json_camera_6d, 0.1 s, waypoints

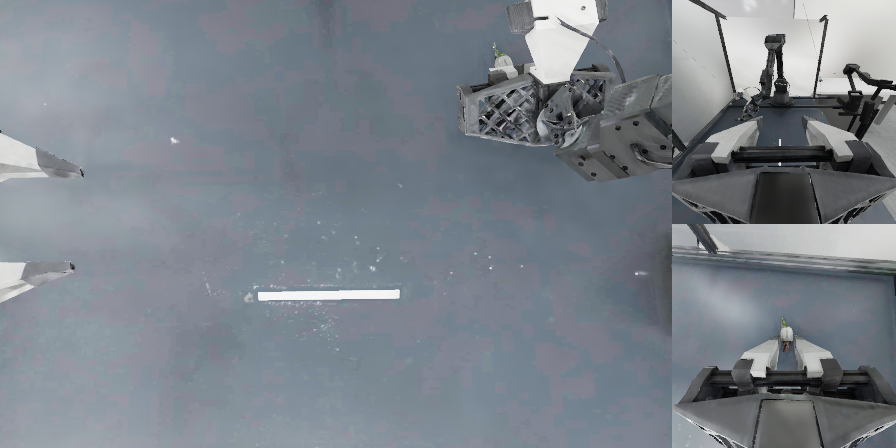R 188 -164 831, -13 -48 87, 99 -16 6, 19. L -185 -2 516, 100 0 2, 1 95 -31, 62. Camera 795, 0 -29 -96
{"right": {"position": [0.188, -0.164, 0.831], "rotation": [-0.109, -0.865, -0.489, 0.986, -0.156, 0.056], "gripper": 0.019}, "left": {"position": [-0.185, -0.002, 0.516], "rotation": [0.015, -0.306, -0.952, 0.008, 0.952, -0.306], "gripper": 0.062}}

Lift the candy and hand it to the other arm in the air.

{"right": {"position": [0.150, -0.167, 0.819], "rotation": [-0.257, -0.860, -0.442, 0.919, -0.359, 0.165], "gripper": 0.008}, "left": {"position": [-0.180, -0.008, 0.527], "rotation": [0.014, -0.305, -0.952, 0.008, 0.952, -0.305], "gripper": 0.062}}
